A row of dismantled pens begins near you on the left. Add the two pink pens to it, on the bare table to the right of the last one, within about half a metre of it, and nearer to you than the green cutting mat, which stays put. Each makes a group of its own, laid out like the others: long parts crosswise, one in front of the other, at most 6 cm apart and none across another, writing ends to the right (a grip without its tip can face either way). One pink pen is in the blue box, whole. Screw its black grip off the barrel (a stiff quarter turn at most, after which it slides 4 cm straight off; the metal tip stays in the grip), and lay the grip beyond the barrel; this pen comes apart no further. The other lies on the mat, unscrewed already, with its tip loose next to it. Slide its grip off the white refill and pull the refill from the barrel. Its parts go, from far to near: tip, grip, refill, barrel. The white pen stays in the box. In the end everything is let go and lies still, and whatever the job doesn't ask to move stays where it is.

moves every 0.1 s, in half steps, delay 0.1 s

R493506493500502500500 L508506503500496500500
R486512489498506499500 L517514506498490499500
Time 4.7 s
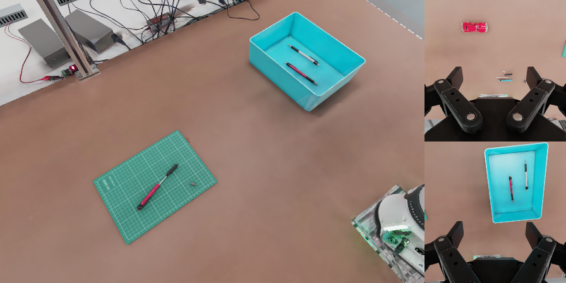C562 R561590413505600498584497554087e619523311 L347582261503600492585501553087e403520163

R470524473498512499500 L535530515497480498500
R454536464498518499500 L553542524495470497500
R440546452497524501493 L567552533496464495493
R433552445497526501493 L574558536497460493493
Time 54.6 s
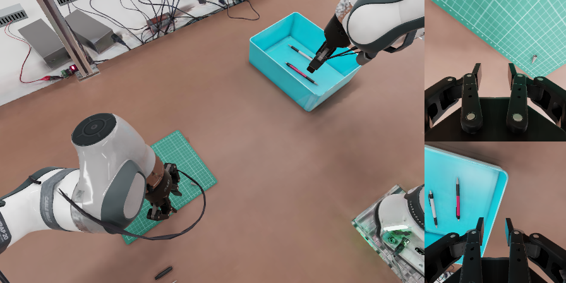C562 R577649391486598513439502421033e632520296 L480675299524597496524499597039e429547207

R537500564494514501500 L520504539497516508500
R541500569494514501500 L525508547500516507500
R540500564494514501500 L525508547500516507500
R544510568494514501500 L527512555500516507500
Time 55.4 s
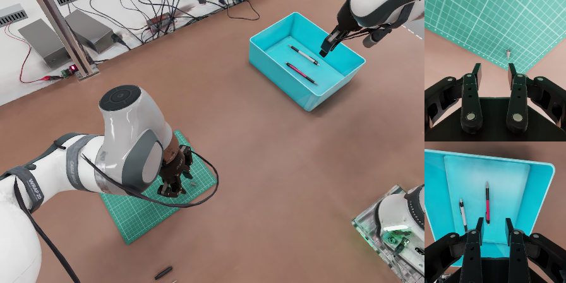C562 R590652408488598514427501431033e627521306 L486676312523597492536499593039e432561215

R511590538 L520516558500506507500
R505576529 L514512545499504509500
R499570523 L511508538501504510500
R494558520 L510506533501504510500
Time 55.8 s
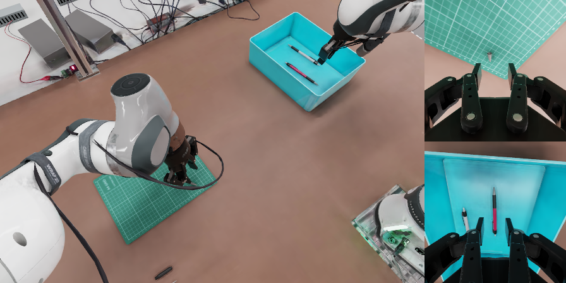C562 R593664411490599513426501433033e622525316 L489678320524597492538499593039e434571220

R492550516 L511504528501502510500
R492534516 L506502520501502510500
R495530516 L505502518501502510500
R496526517 L503502514500502512500
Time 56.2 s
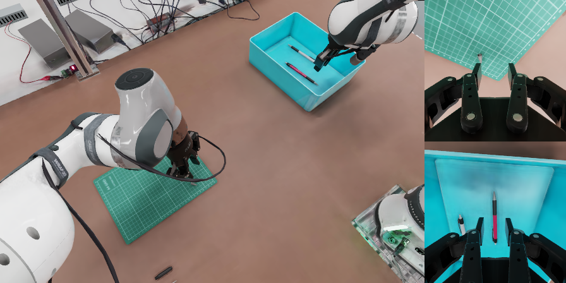C562 R593671411490599512426501433033e618527321 L490679323524597492538499592039e434577222

R495524516 L503500514501502513500
R495524516 L504500512501502513500
R495520516 L502500511501500513500
R495520516 L504502509500500512500
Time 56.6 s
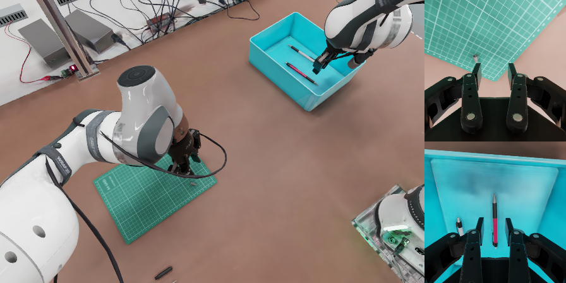C562 R593675411490599512426501433033e617529323 L490680325524597491539499592039e435580222

R495520516 L501502510500500512500
R495520516 L501502510501500513500
R496514514 L501502510501500513500
R496510514 L501500506501500513500
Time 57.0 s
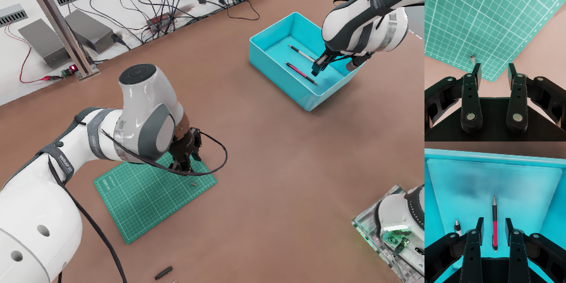C562 R593677411490599512426501433033e616530325 L491680326524597491539499592039e435583223

R496506514 L501498503501500513500
R493502515 L499498502501500513500
R493502515 L498498499501500513500
R494502513 L498498499501500513500
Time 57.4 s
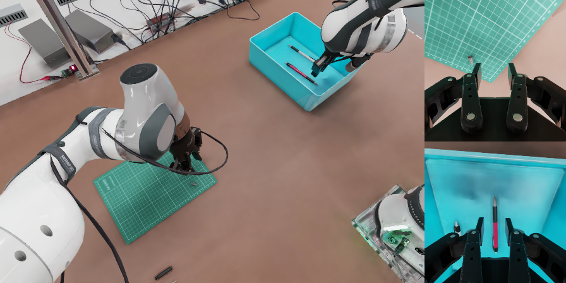C562 R593678411490599512426501433033e615530326 L491680327524597491540499592039e436584223

R497502512 L500498500501498510500
R499502509 L502498501500496507500
R500502504
L496502502
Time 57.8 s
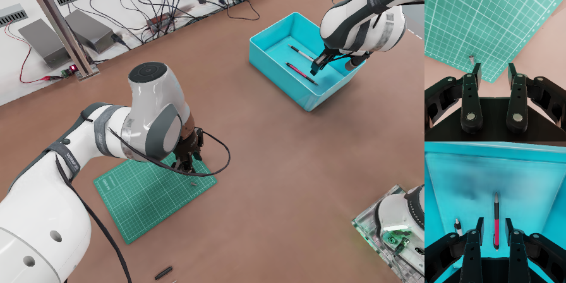C562 R593678413489599513426500433033e615531327 L491680327519598492540500592039e437584223

R498500496 L494502501
R498498496 L496502500
R500498496
R500498496
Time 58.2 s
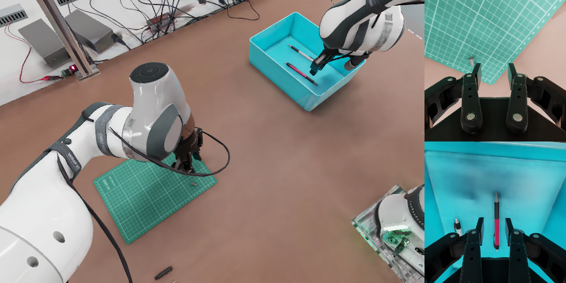C562 R593678413489599512426500433033e615531327 L491680327518598492539500592039e437585223

R500498496
R500498496
R500498496
hold
hold
L504498498
L504498498
L504498498
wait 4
R499506497 L498504489
R497514498 L498508477500498500500
R493528496 L496516462500496500500
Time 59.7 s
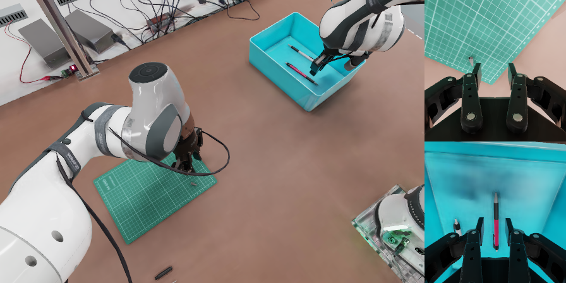C562 R593679413489599512426500433033e615531328 L491680327519598492538500592039e437584223

R492540495 L494518446498494499500
R493540496 L493510451497494501500
R497544501 L491508447497494501500
R501542506 L492506452498492499500
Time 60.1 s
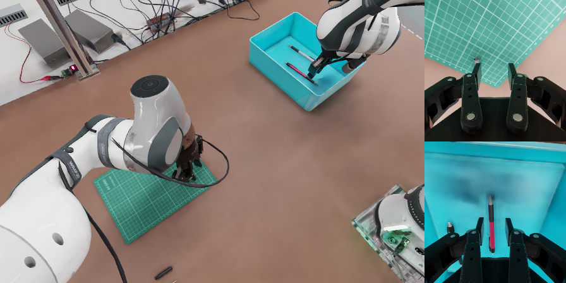C562 R591681412488599511426498433033e614532329 L491684323519598493537499593039e437579221

R502536508 L494506458498494499500
R504534509 L494510465497494498500
R502532511 L496512473
R501528513 L497510482
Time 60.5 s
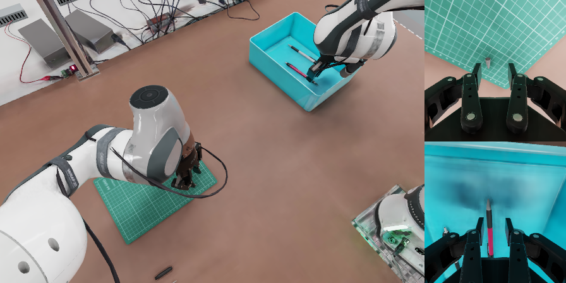C562 R591684411488599511426498433033e613533330 L490686318518598493535500594039e437574220

R501528513 L499512487
R500528514 L498514492
R500530514 L500514493
R500532514 L499518494
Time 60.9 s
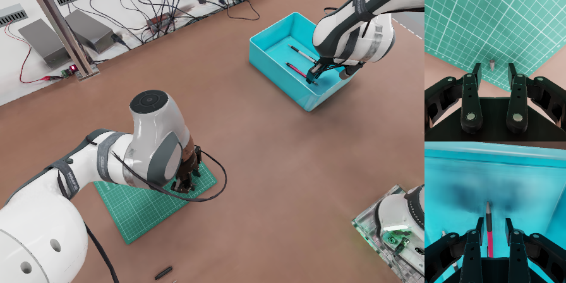C562 R591686410488599511426498433033e613534332 L490688317518598493535501594039e437574220

R499530516 L500514496
R501524517 L501512498
R500520519 L503508499
R498518518 L502508501
